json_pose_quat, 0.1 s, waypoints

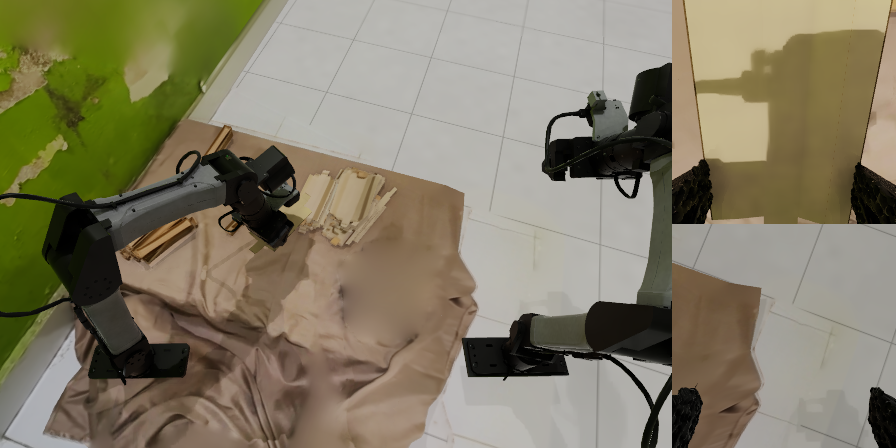R 275 -446 316, 48 -1 -88, 0 -100 2, 94. L 256 130 105, 8 -12 -99, -61 -79 4, 76. Camera -157 -8 875, 49 -1 -87, -1 -100 1
{"right": {"position": [0.275, -0.446, 0.316], "rotation": [0.008, 0.969, 0.004, 0.247], "gripper": 0.094}, "left": {"position": [0.256, 0.130, 0.105], "rotation": [0.043, 0.944, -0.321, 0.055], "gripper": 0.076}}

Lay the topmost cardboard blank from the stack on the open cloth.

{"left": {"position": [0.207, 0.170, 0.085], "rotation": [0.021, 0.919, -0.390, 0.059], "gripper": 0.073}}
